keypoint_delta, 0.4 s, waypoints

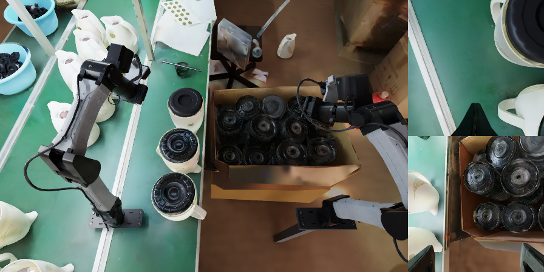R 314 643 451, -42 73 54, 86 50 -2, 70. L -241 656 528, 16 91 38, 93 -1 -36, 0. Camera 950, -2 87 49, 100 2 0

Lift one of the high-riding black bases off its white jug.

R424531493483443509413468495 L595500520512498493515498498
